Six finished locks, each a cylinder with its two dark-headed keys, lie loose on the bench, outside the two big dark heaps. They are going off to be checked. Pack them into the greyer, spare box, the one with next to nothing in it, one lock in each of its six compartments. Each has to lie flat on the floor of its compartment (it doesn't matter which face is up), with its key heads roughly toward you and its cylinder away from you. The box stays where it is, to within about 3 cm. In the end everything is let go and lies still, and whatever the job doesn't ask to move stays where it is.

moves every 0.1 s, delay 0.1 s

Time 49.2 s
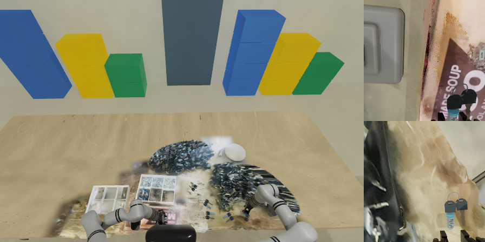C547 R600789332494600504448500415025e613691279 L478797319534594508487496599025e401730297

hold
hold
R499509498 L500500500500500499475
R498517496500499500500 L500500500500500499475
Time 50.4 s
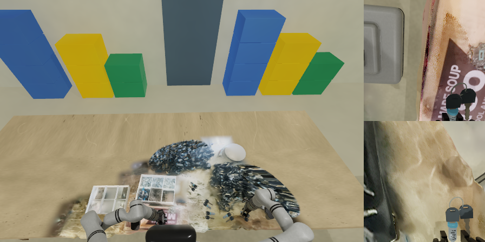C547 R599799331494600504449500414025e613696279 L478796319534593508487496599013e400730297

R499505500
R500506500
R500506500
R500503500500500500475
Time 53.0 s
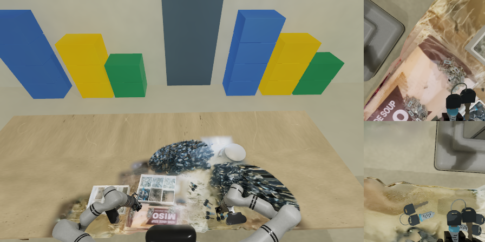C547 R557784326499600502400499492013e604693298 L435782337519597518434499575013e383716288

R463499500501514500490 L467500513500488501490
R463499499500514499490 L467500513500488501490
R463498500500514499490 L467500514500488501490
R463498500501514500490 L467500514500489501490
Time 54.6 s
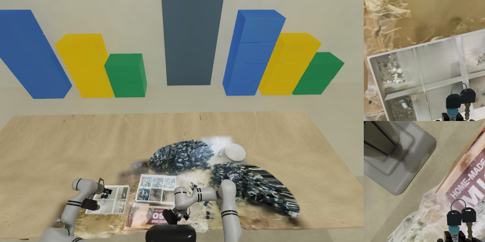C547 R503784322504600501437502577013e551704326 L383782357501596528402495520013e378711282

R463498497501516500490 L469499515503489500490
R463499497501515500490 L469499515503489500490
R466500497501514499490 L471500514502490500490
R477500498501508500490 L484499511502494500490
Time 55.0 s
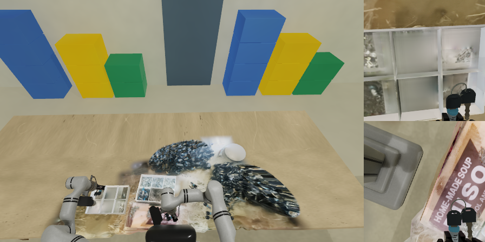C547 R489784320506600501458502591013e537703324 L370783362496595530400494503013e379710285

R481501498501508500490 L488501509502494499490
R482502500501511499490 L487503508502493499490
R480502498501509500490 L487504508502494499490
R488501498500505500490 L495503506501497499490
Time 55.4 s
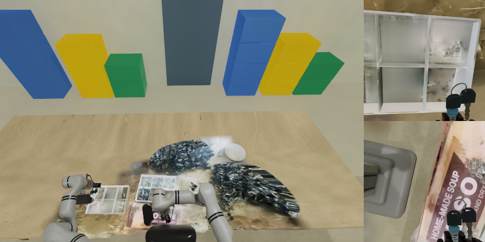C547 R480785320507600501473501596013e528703321 L362783365492594532400495492013e380709287

R492503499500506500490 L497504504501496499490
R493505500501508500490 L498505505502495499490
R492505500501508500490 L496507503501495500490
R494504500501507500490 L496507502501495500490
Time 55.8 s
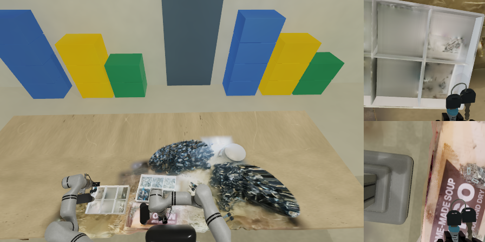C547 R478787319507600500482501598013e525704320 L360784367491594534401495486013e381710288

R496504501501504500490 L499507501501497499490
R498506501 L502508501
R499506501e497495500 L502509500
R499504500e498494500 L502506500
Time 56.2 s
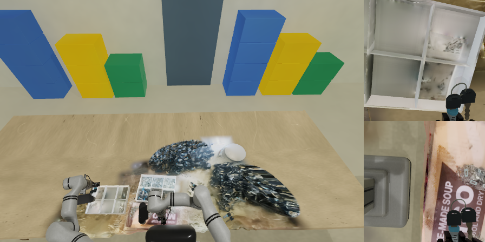C547 R477790319507600500487501599013e523705319 L359787367490593534402496483013e381711288

R498499501 L502503499
R498498502 L502502500
R499498501 L502501500
R499498501 L502501500
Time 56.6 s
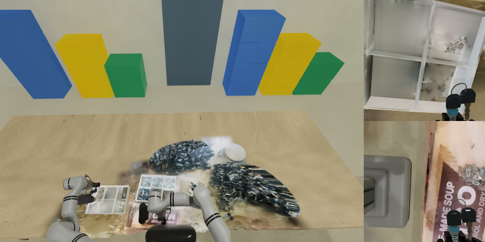C547 R477790319507600500487501599013e523704319 L359788367490593534402496483013e382712288

R499498501 L502501500
L502501500
hold
hold
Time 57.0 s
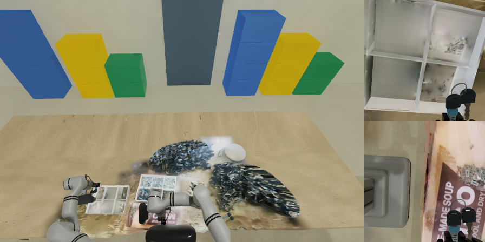C547 R477790319507600501487500599013e523704319 L359788367490593534402496483013e382712287

hold
R500506500 L505503496
R500513500 L509505492499499501490
R501515500 L505513492
R502512499 L500517496
R501509499 L499516499
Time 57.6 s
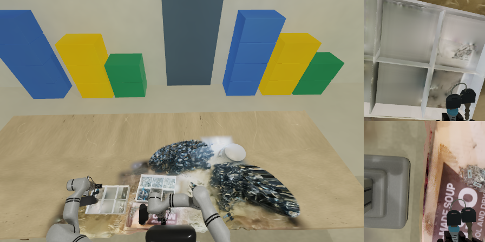C547 R477794319507600501486500599013e523705319 L362792366489594534402495482013e382714286

R501508499 L499513499
R501507500500501500490e499496500 L499510500
R501507500e499495501 L498509499
R500503501 L499507499
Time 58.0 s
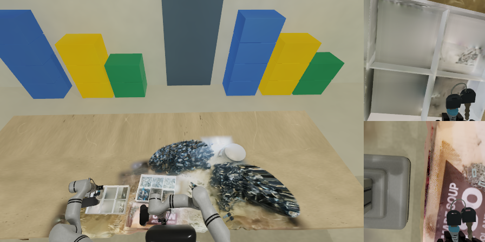C547 R477797319507600501487500599013e523706319 L362796366489594533402495482013e383717286

L499507500
L499508499
L499507500
L499504500
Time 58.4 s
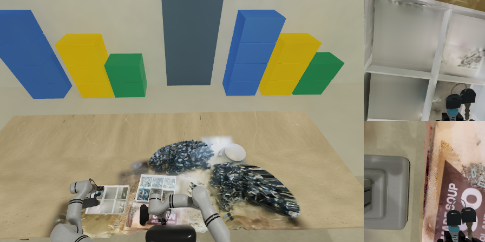C547 R477797319507600501487500599013e523705319 L362799366489594533402495482013e383718286

L499502499
hold
hold
hold
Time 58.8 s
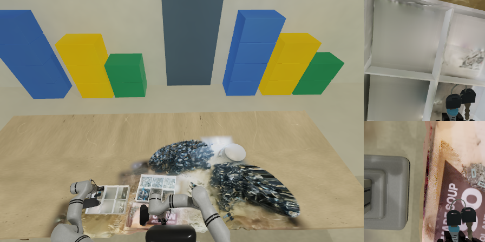C547 R477797319507600501487500599013e523705319 L362799365489594533402495482013e383718286

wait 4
R500500500500501500514 L500499500500500500514
R500500500500501500514 L500499500500500500508
R500500500499500500511 L499499500500500500506
hold
R500489500500503500500 L500487500
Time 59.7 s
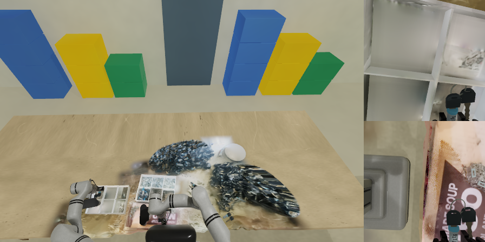C547 R477797319507600501487500599025e523705319 L362799365489594533402495482021e383718286

R500478499500506500500e501482503 L500475501
R506474501501512500500e507480506 L502467500499505501505
R511476503502517501500 L506466497498509502505
R518482503502518501500 L515470494497511502500
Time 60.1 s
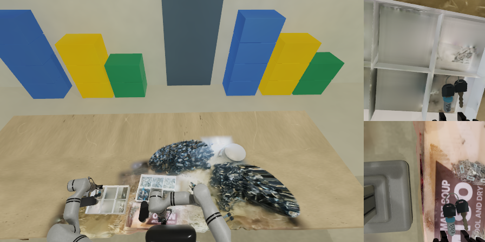C547 R479790319507600500502500600025e525700321 L363790365490594533401494486023e381714286

R523487502501519501500 L522475491497511502500
R525491502500519501500 L528483488497512502500
R525493502500519501500 L528489486496511502500
R526496502501520501500 L529495484496511502500
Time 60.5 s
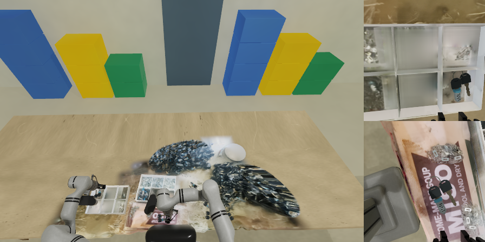C547 R487785319505600500530498596025e535698324 L373781361493595530400492503025e379710285

R526497502501520501500 L531496486497511502500
R526498503500519501500 L531499485497511501500
R526499503500519501500 L530500485497512501500
R526499502500520501500 L531501485496512501500
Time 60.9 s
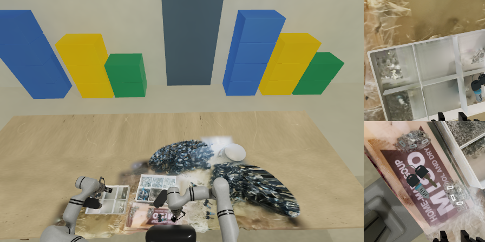C547 R498784320503600500556498583025e546698326 L386779356496596527402490520025e379710284

R526499502500520501500 L532501485496511501500
R526499503501519501500 L534500486497512501500
R526500503501519501500 L533500486498512501500
R525500503500520501500e529506494 L533500486498512501500
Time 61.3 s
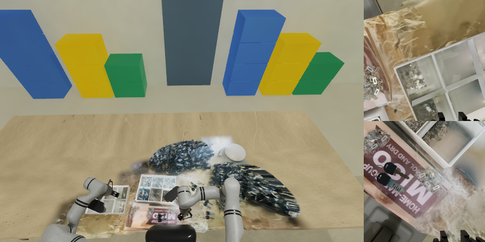C547 R508784320502600499577499563025e558698326 L399780351498597523407490536025e379710285

R525500502500520501500e529507493 L533500486497512501500
R527500502500520500500 L534500486497512501500
R527500502500519500500 L534500487497512500500
R527500502500519501500 L534500486498512500500
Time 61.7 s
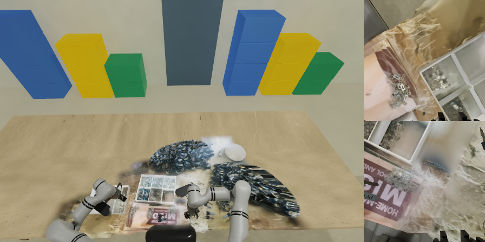C547 R520784321501600499594500535025e571700323 L414780344501598519416490553025e382711289

R526500501500520501500 L534500486498512500500
R526499502500520501500 L534500486498512500500
R526499502499520501500 L533500487498512500500
R527500501499520501500 L534500486498513500500
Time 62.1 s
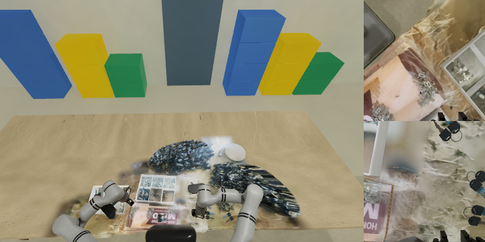C547 R529784322499600499599501510025e581700319 L426780340503599517424492565025e385712293

R526500501500520501500 L534500486498513500500
R526500501499520500500 L534500486498512500500
R526500501499520500500 L534500486498512500500
R526500501499520501500 L534499486498513500500
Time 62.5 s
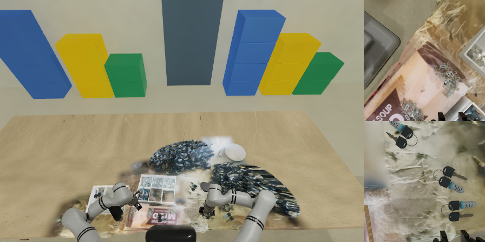C547 R539784322498600498598502481025e591699312 L439780334506599513436494577025e391713300

R527500501499520501500 L534499486498513500500
R527500501499521500500 L534500486498512499500
R526500501499521500500e518501478 L534500486499512499500
R526500502499520501500e517501477 L533500485499513499500
